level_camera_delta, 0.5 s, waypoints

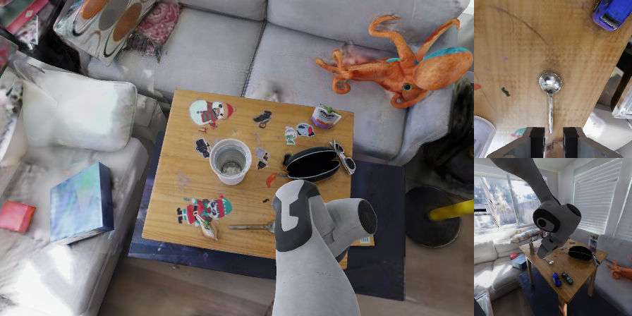R 121 930 105, -51 86 3, 1 4 -100, 15. Camera 1028, 0 95 31, 100 0 0

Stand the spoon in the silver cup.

R504526509496501507501
